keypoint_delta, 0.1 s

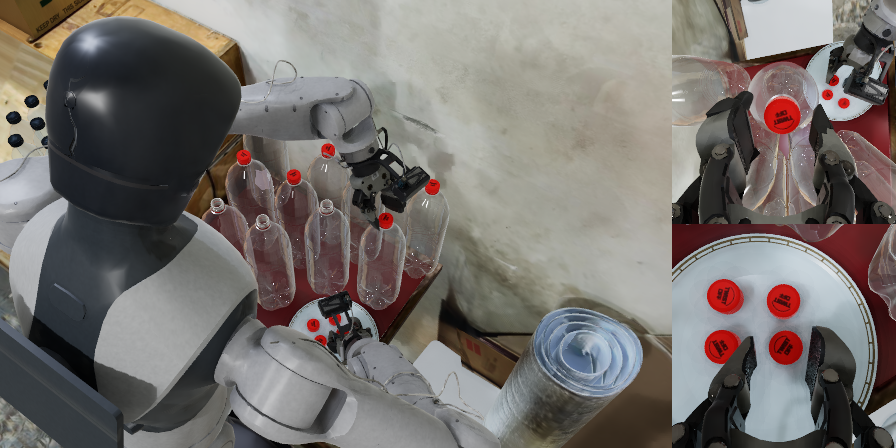R 13 1329 615, -28 70 66, 92 0 39, 43. L 97 1027 722, 35 87 -36, -71 0 -70, 43. Camera 1356, 0 82 57, 100 0 0

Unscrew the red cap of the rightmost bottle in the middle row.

R504475498489497500510497507 L501500500497500497503500503
